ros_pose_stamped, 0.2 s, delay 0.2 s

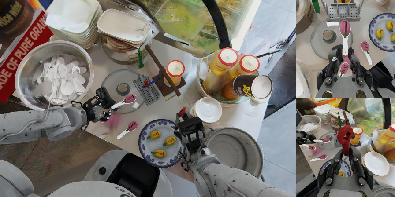R 406 -28 227, 62 72 -30, 76 -65 0, 16. L 321 232 108, 65 -38 -65, -50 -86 0, 15. Camera 240 13 891, 23 13 -96, 49 -87 0
right_pose: {position: {x: 0.4056, y: -0.0279, z: 0.2265}, orientation: {x: -0.732, y: -0.335, z: -0.540, w: 0.247}}
right_gripper: {position: 0.0163}
left_pose: {position: {x: 0.3208, y: 0.2319, z: 0.1077}, orientation: {x: 0.878, y: -0.237, z: 0.402, w: 0.109}}
left_gripper: {position: 0.0145}

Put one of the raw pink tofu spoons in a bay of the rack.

right_pose: {position: {x: 0.4056, y: -0.0279, z: 0.2264}, orientation: {x: -0.732, y: -0.335, z: -0.539, w: 0.247}}
right_gripper: {position: 0.0000}
left_pose: {position: {x: 0.3333, y: 0.2312, z: 0.1139}, orientation: {x: 0.878, y: -0.233, z: 0.404, w: 0.110}}
left_gripper: {position: 0.0000}
